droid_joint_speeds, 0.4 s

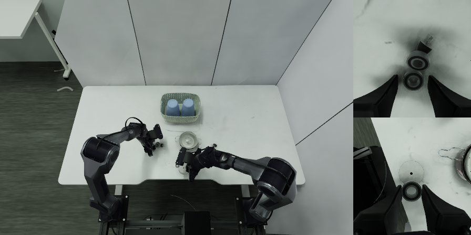R joints 53 97 -45 11 29 -29, 171 -34 69, 7 28 -96, 96 -28 -1, 31. L joints -23 110 -53 -13 34 60, 295 161 14, 4 -14 -99, -95 -33 1, 47. Camera -84 10 1015, 48 2 -88, 2 -100 -1

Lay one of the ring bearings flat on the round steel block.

[0.02, 0.06, -0.03, 0.00, -0.04, 0.01, 1.00, 0.00, 0.00, 0.00, 0.00, 0.00, 0.00, 0.54]
